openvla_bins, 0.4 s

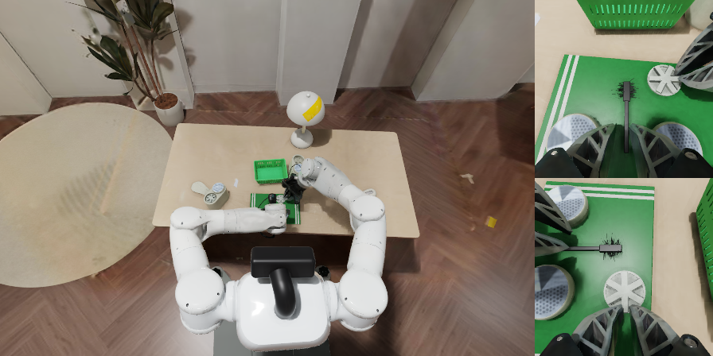R 82 91 1376, -43 49 76, -7 -85 52, 14. L 15 148 1330, -5 0 100, 100 -5 5, 13. Camera 1245, 1 -52 -86

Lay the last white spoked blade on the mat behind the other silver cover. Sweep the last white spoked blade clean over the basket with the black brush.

121 130 111 135 146 176 40 86 106 92 119 138 129 38
